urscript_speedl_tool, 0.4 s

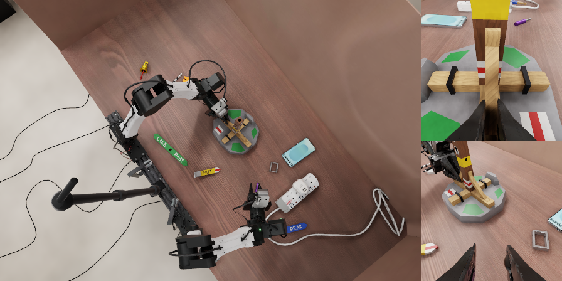R 174 1256 1, -1 41 91, 100 7 -2, 24. L 73 1347 284, 61 37 -70, -76 1 -65, 9. Camera 1406, 0 99 15, 100 0 0

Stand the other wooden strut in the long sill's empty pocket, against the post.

speedl(in_tool([0.000, 0.000, 0.000, 0.00, 0.00, 0.00]), a=5) # right
rq_move(191) # right
speedl(in_tool([0.003, 0.002, 0.001, -0.01, 0.00, -0.01]), a=5) # left
rq_move(255) # left
